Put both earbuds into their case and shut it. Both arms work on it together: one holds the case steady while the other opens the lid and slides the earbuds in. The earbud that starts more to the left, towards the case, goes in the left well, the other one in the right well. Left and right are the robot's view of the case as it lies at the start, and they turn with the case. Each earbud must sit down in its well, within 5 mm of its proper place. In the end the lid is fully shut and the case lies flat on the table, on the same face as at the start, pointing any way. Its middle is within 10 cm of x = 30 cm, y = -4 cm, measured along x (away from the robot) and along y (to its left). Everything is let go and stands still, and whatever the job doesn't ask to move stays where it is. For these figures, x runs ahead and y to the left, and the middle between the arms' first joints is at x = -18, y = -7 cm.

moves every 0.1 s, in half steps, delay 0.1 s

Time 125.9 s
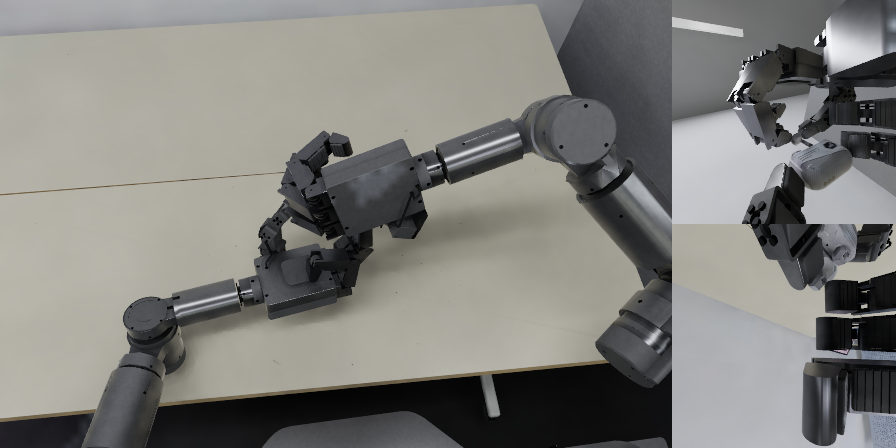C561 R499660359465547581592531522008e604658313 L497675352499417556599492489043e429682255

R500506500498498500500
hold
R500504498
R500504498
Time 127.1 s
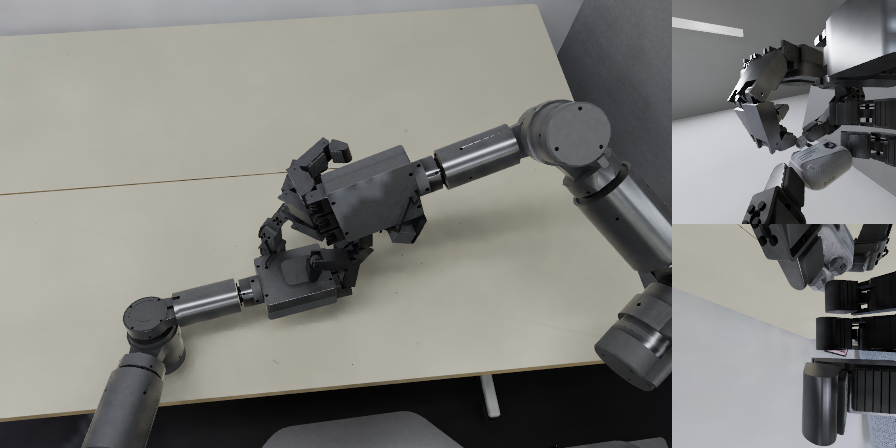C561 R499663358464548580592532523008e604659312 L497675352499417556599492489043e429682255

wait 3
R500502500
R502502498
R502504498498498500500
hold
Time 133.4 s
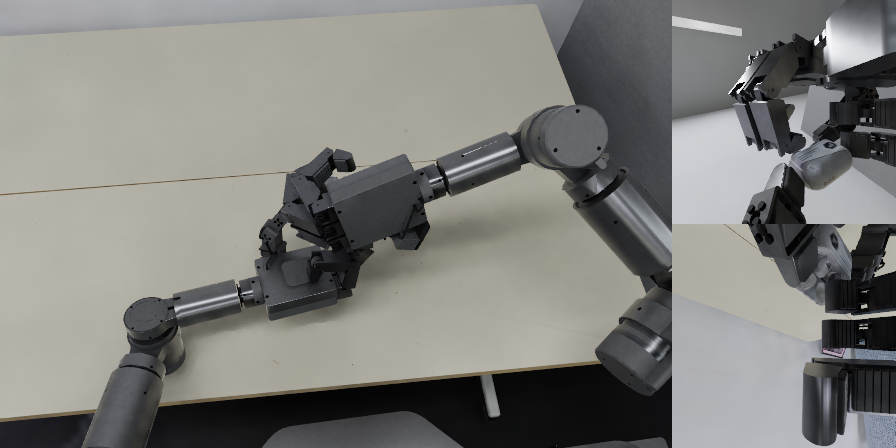C561 R500667357462549579592532524017e605660311 L498676352500418557599492489043e429682255

hold
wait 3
R500490502
R500484502
R500478502500500500511
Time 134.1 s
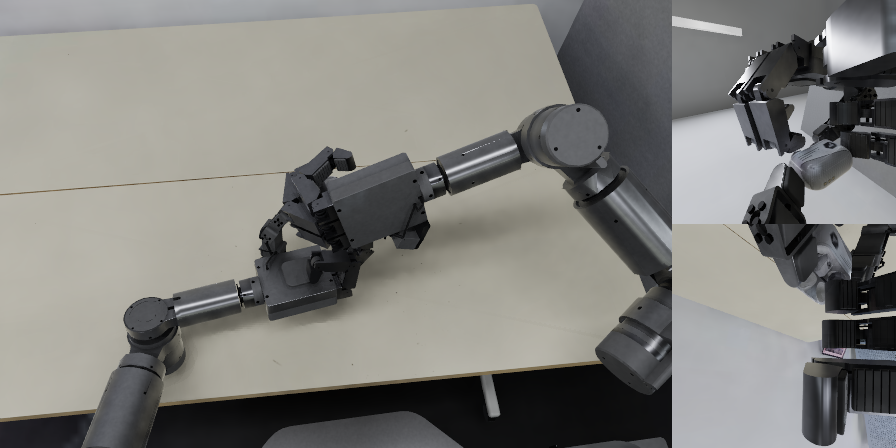C561 R500667358462549579592532524017e605660312 L498676352500418557599492489043e429682255

R500474500500500500511
R500480500502500502505
R502480498
R507476497
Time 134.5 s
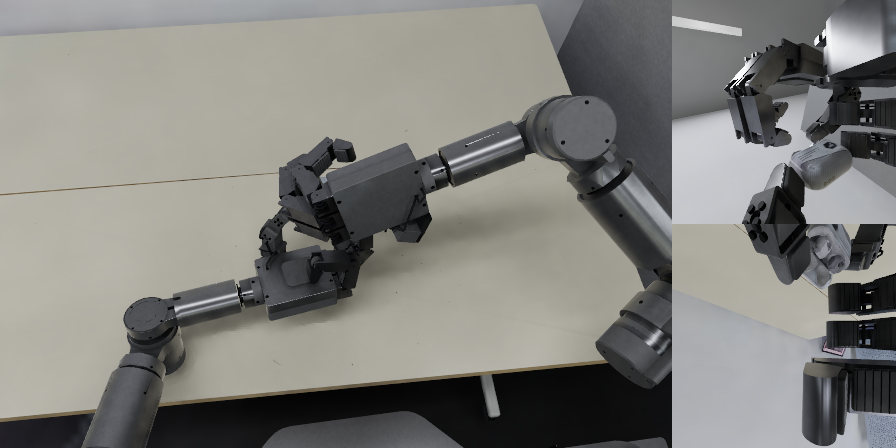C561 R500662358462549579592532524027e605658313 L498676352500418557599492489043e429682255

R507474497
R504482499
R502492500
hold
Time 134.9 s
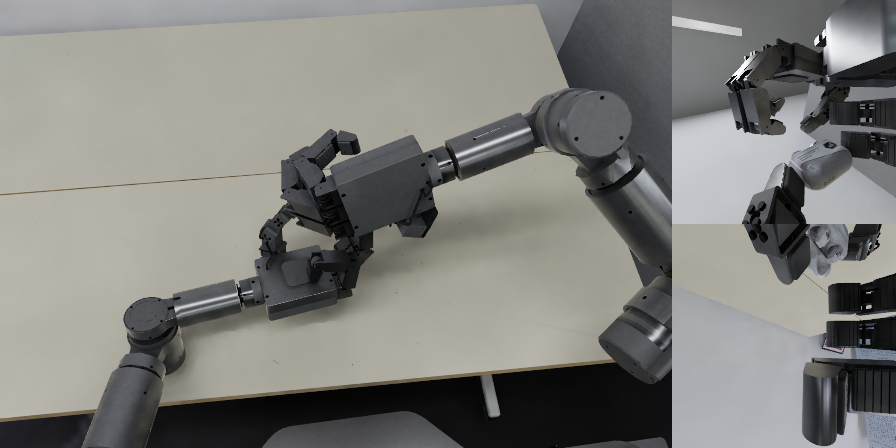C561 R501658357462549579591533524027e606657314 L498676352500418557599492489043e429682255

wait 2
R500498500e500498502
R496490497497502504500e504498503
R490480497493504509500e508500501
R488470496490504515500e510502501
R487462494489506519500e514504500
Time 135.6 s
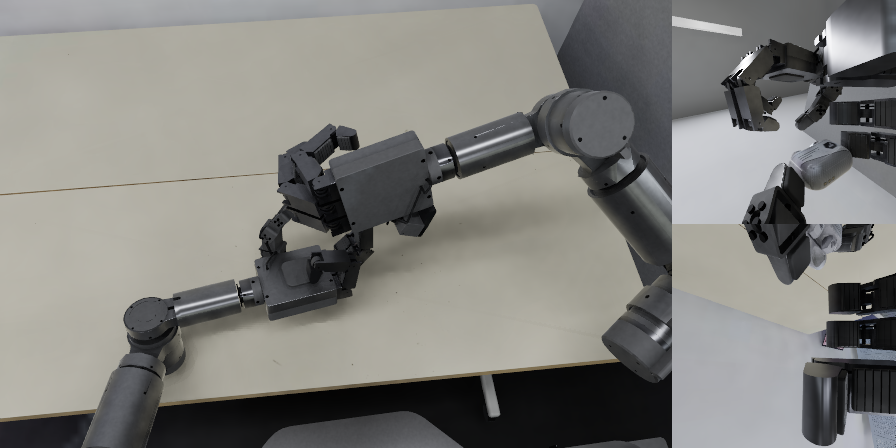C561 R500654357461550578590538521027e607657314 L498676352500418557599492489043e429682255

R485456492485508522500e518504501
R487452492480510525500e520504501
R491450495476510525500e522504499
R495450495472510526500e522504501
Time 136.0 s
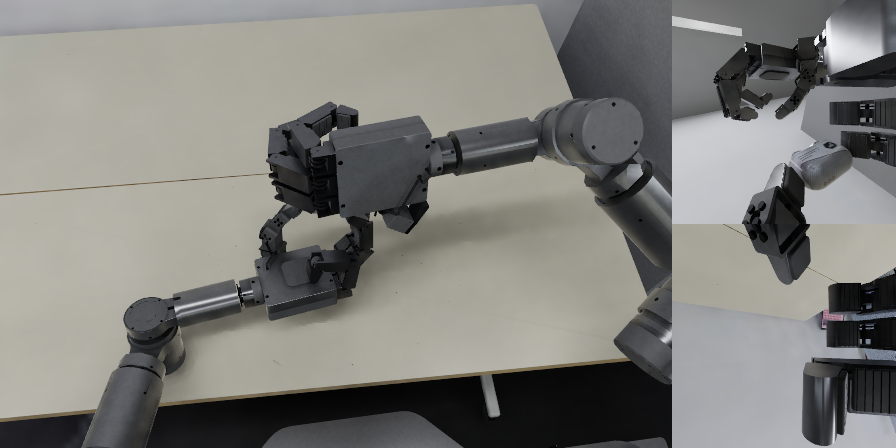C561 R497644355457552574583555509027e611658314 L498676352500418557599492489043e429682255

R499452496468512528500e526504500
R502460500464514525500e526504500
R506466503460514523500e527504498
R511476506458516522500e529504498
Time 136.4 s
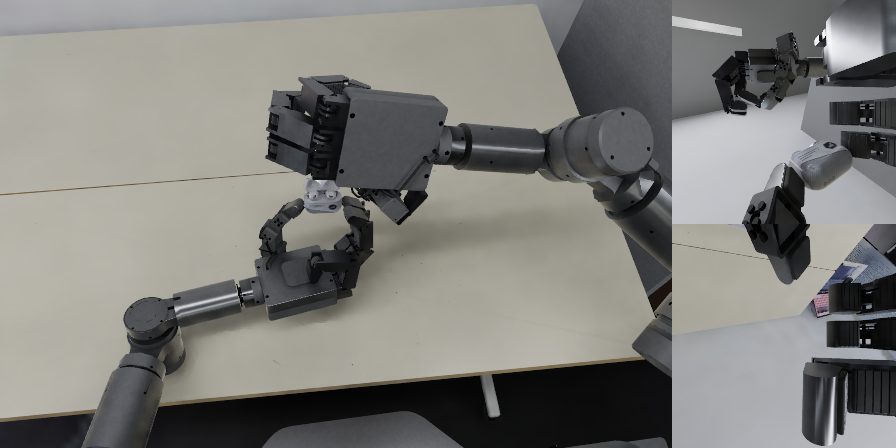C561 R496634355453561564570570486028e616658314 L498676352500418557599492489043e429682255

R515490510455516520500e529504498
R517504510451516515500e529502498
R519516511452516511500e529502498
R522528513452518509500e527502498
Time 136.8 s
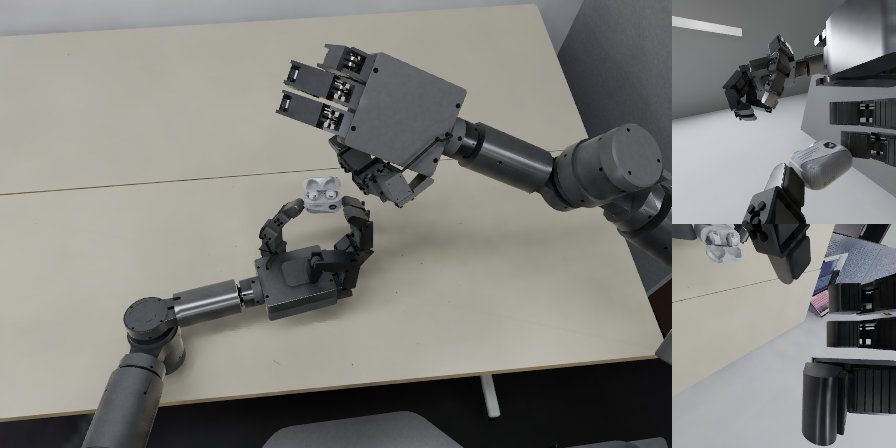C561 R499632356450572549558569457028e621659314 L498676352500418557599492489043e429682255

R523542509451518505500e527502496
R523550505451516503500e525500497
R524558499451514501500e523502495
R526562500458516496500e521500497
